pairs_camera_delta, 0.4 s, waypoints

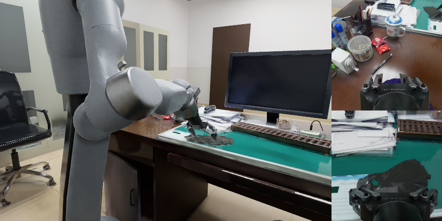R 175 120 895, 46 62 64, 74 13 -66, 102. L -192 -87 1329, 62 78 -6, -33 20 -92, 44. Camera 313, 0 -98 -21

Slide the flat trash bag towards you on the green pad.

R: position x=-59 y=-7 z=+40 rotation rx=+0.6 ry=+8.9 rz=+3.0 | L: position x=+0 y=+0 z=+0 rotation rx=+0.0 ry=+0.1 rz=+0.0 grip=+1
